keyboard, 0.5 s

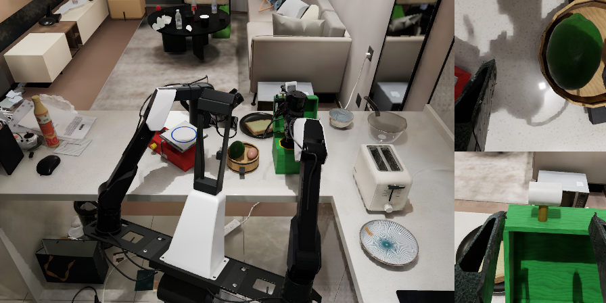R 222 731 1230, -1 8 100, 100 0 1, 54. L -10 823 1152, 16 82 54, 96 0 -28, 67. Camera 1003, -1 63 77, 100 1 0

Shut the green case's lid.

L> a8 r10 w1
